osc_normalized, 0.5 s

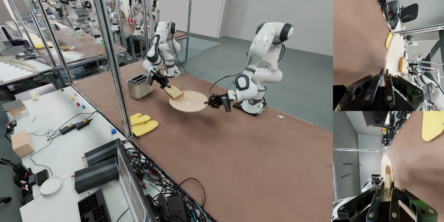R 548 7 250, 6 94 -33, 1 -33 -94, 21. L 470 327 218, 43 -78 -46, 23 -40 89, 8. Camera 1385 832 925, -55 -56 -61, -71 70 0

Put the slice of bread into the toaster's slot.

[-0.008, -0.662, 0.174, -0.612, 0.000, 0.069, 0.53, -0.058, -0.082, 0.102, 0.084, 0.252, 0.071, 0.99]
